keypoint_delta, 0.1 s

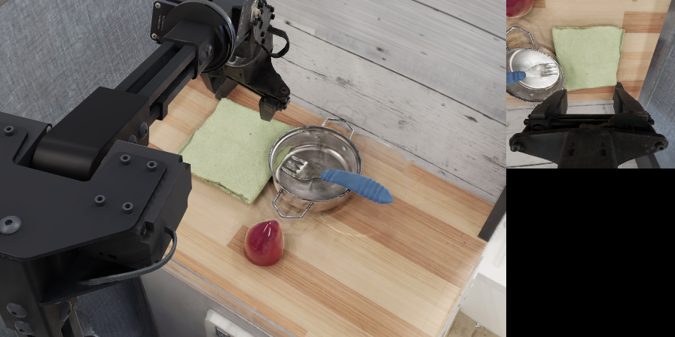R -10 509 443, 4 96 28, -84 -12 52, 52. Camera 612, 0 82 57, 100 0 0

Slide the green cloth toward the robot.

R487524516488503447516510481
